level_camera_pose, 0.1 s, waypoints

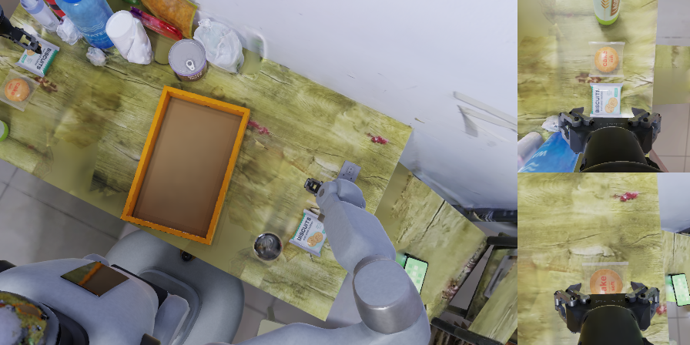R 190 1366 145, 7 99 16, 90 0 -44, 102. L -631 1288 535, 0 100 0, -90 0 44, 101. Camera 1383, 0 99 15, 100 0 0
R547841286507599516590500456102 L342822384500600500410500544101

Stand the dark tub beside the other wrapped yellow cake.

R547836286507599515590500456102 L343822384500600500410500544102
